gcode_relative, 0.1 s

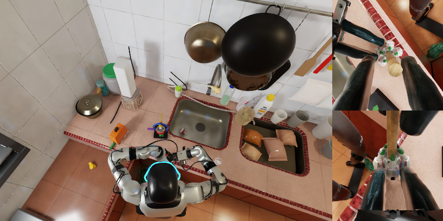R 239 -78 52, 5 77 -64, 93 19 30, 17. L 220 -31 99, 4 -48 -87, -42 79 -45, 32. Camera -105 -2 1131, 54 -2 -84, -1 -100 2

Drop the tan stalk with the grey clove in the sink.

T1 G91 G1 X0.0 Y0.0 Z0.0 A0.0 B0.0 C0.0 S1.2
T2 G91 G1 X-0.1 Y-0.3 Z0.2 A0.0 B0.0 C0.0 S32.4
